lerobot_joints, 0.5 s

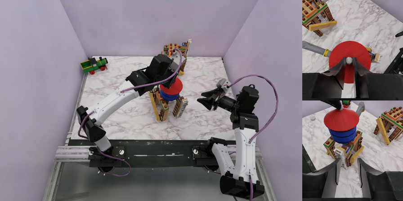R joints -13 39 50 -35 -61 -22, 215 -204 298, 62 75 -21, 77 -63 1, 39. L joints -53 94 103 -37 -3 -1, 297 -59 336, 57 -67 -48, -76 -65 0, 15. Camera -161 69 939, 48 -3 -87, -1 -100 2
{"right_j1.pos": -12.6, "right_j2.pos": 38.6, "right_j3.pos": 49.6, "right_j4.pos": -34.5, "right_j5.pos": -61.1, "right_j6.pos": -21.9, "right_grip.pos": 46, "left_j1.pos": -52.7, "left_j2.pos": 94.0, "left_j3.pos": 102.8, "left_j4.pos": -37.2, "left_j5.pos": -2.6, "left_j6.pos": -1.2, "left_grip.pos": 18}

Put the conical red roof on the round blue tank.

{"right_j1.pos": -12.6, "right_j2.pos": 38.6, "right_j3.pos": 49.6, "right_j4.pos": -34.5, "right_j5.pos": -61.1, "right_j6.pos": -21.9, "right_grip.pos": 45, "left_j1.pos": -52.6, "left_j2.pos": 94.5, "left_j3.pos": 103.5, "left_j4.pos": -38.2, "left_j5.pos": -2.2, "left_j6.pos": -1.0, "left_grip.pos": 56}
